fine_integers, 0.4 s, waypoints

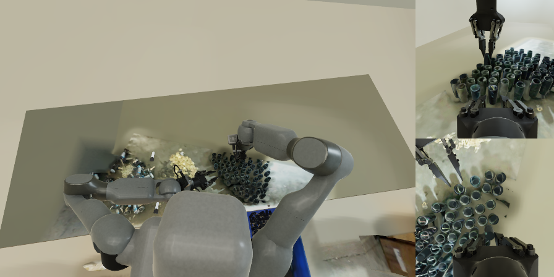R 451 -175 76, 0 0 -100, 99 17 0, 21. L 354 -65 48, 50 -69 -52, -81 -59 1, 32. Camera 31 -38 1190, 42 3 -91, 10 -99 2
45108,-17486,7643,-20231,-24015,44,2132,35438,-6549,4765,21500,-10828,11913,3161

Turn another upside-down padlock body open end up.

45006,-16491,13143,-19719,-24450,-1774,0,35232,-4560,7765,20994,-8904,11339,3361
